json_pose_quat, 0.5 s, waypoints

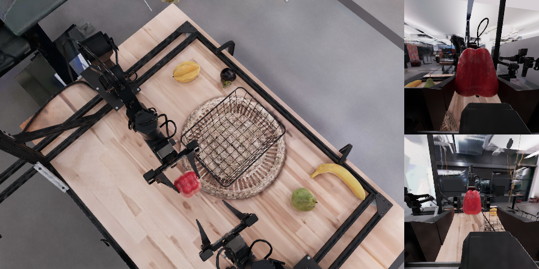R -81 -105 239, 14 98 10, 99 -15 1, 80. L -70 4 220, -13 -99 9, -99 14 1, 64. Camera -141 -138 1179, 20 21 -96, 72 -70 -1
{"right": {"position": [-0.081, -0.105, 0.239], "rotation": [0.483, -0.504, -0.440, -0.565], "gripper": 0.080}, "left": {"position": [-0.070, 0.004, 0.220], "rotation": [0.559, 0.445, -0.505, 0.484], "gripper": 0.064}}

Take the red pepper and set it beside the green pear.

{"right": {"position": [-0.071, -0.010, 0.248], "rotation": [0.485, -0.501, -0.443, -0.563]}, "left": {"position": [-0.069, 0.002, 0.221], "rotation": [0.561, 0.441, -0.507, 0.484], "gripper": 0.023}}
